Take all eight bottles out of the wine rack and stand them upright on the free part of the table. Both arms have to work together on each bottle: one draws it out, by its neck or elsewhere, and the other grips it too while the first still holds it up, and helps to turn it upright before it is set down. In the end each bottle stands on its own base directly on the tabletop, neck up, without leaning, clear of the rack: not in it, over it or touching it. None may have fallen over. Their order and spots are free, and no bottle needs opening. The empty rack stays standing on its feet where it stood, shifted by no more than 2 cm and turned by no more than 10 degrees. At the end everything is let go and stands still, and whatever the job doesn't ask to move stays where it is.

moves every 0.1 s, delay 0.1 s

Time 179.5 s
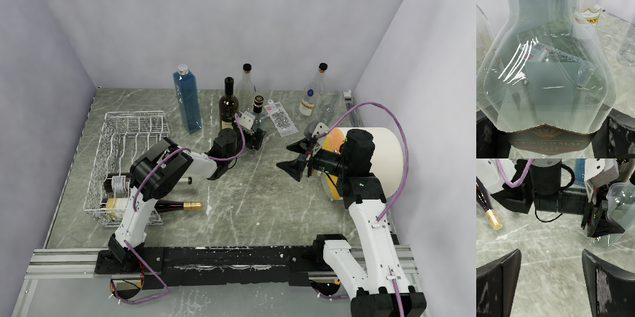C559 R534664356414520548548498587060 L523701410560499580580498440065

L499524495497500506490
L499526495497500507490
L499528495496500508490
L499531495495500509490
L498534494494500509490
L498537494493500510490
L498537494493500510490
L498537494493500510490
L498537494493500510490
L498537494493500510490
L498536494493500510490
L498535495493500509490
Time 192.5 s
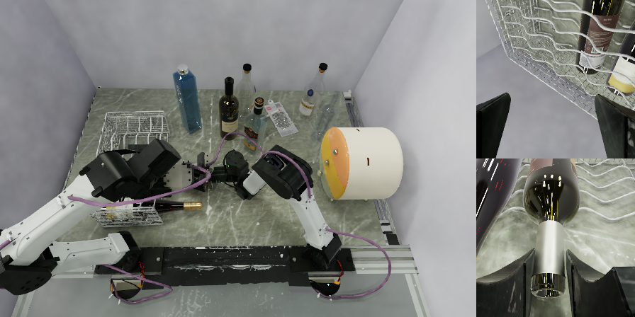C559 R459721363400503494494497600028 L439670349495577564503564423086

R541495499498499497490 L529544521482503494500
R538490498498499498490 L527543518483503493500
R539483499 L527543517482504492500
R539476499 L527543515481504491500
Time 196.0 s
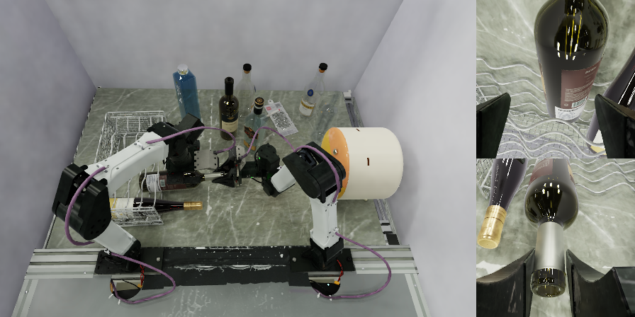C559 R483713364400504495495500600028 L455705365506598521506521402086

L500505496497500499500
L500505496497500499500
L500505496497500499500
L500505496497500499500
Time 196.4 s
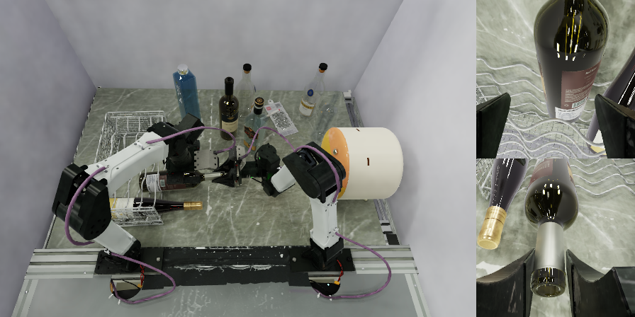C559 R483713364400503495495499600028 L455705365506598521506521402086

L500505496497500499500
L496514487494500497500
L491523478491500495500
L493534483492500496500
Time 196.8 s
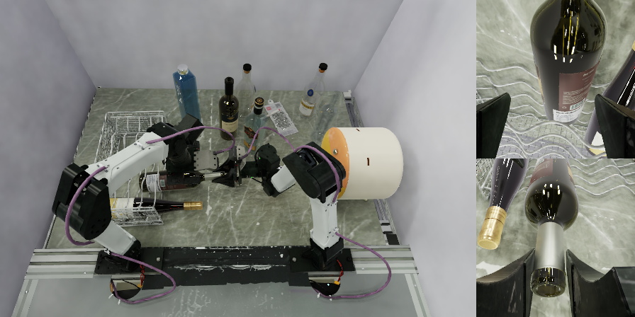C559 R483713364400503495495499600028 L453709362506599515507515401086

L501535495497501496500
L508522506502502495500
L510524507502501496500
L508528505
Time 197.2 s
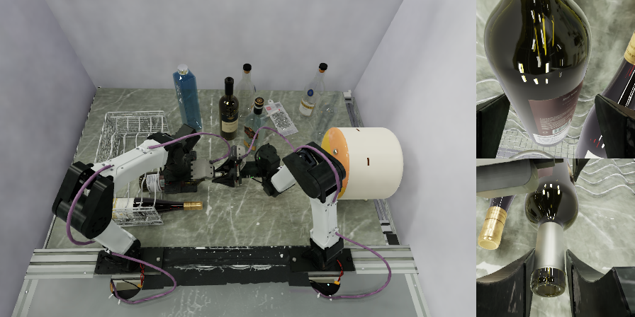C559 R483713364400503495495499600028 L452717361508599513507512401086

L507526504500501498496
L506521503
L505511502501500498460
L504506500500500498460
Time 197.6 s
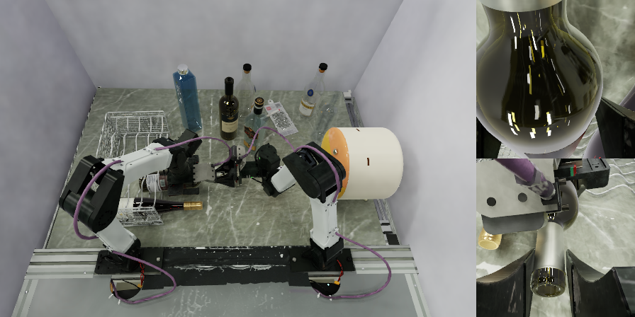C559 R483713364400503495495500600028 L453724362509599514507513401079

L503503496499500499460
L503502494498501499460
R505501500499500498490 L508491499500500499460
R510501499497500497490 L514481504503500498460
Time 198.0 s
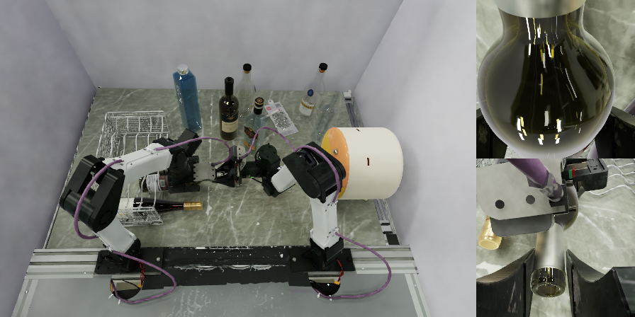C559 R483713364400503495495499600028 L453725363509598515507514401072

R520501498495500496490 L524472509506500497490
R528504498493500495490 L532464516509499497490
R533508498491500494490 L537458522512499496490
R525515497491500494490 L529465521511499497490
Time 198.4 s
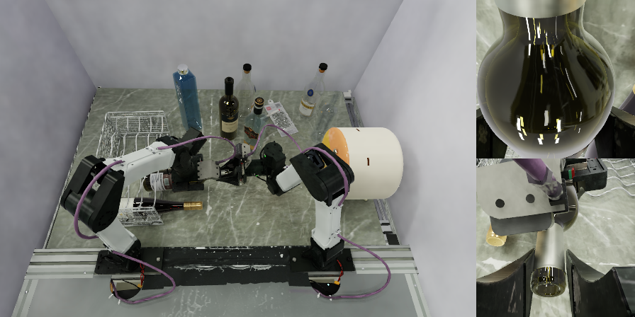C559 R489708365400502495495498600028 L460720364511598517507516402072

R527516494488500493490 L533467518510499494490
R531516493487500492490 L539465516509499492490
R538512492486500492490 L548460518509500489490
R541504492486501492490 L553455519509501484490
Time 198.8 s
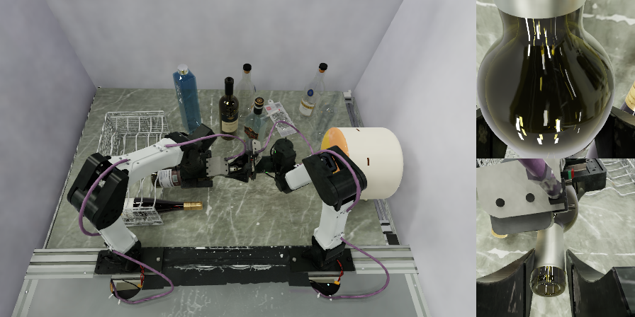C559 R497704366400503496496497600028 L468717366514597518506517402072

R538499491485501491490 L553453517508501480490
R529505489484501491490 L545457513507501481490
R527504488482501491490 L545458512506501479490
R526502490482500491490 L547457512505501477490
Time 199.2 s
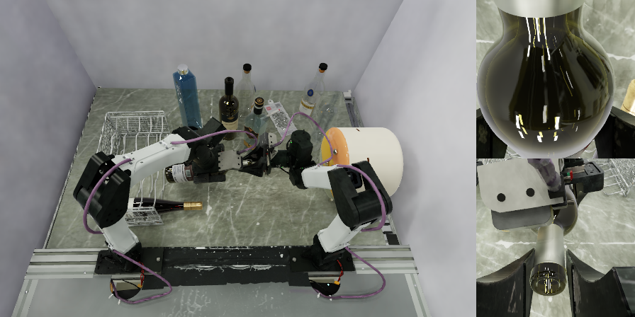C559 R507695365400505499499496600028 L479711367525595519505518402072

R527496492482501491490 L550452515506502473490
R528489493484501491490 L554448517506502470490
R526484493484502491490 L554446517506503467490
R523481492484502491490 L554444515505504466490
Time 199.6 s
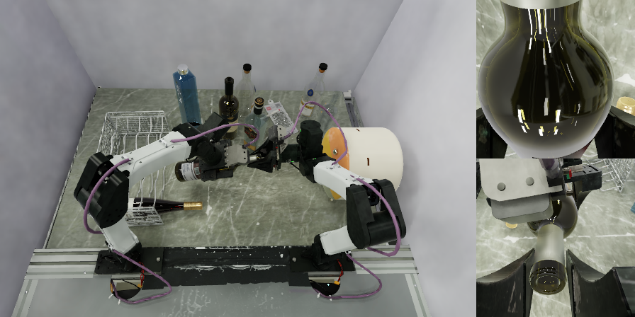C559 R514686366401510501501498600028 L489706367542589516505515401072

R520478492485503491490 L552442515505505464490
R517475492486503491490 L551439514505506463490
R512472493488503492490 L548439513506507462490
R508470493490503492490 L545438513506507461490
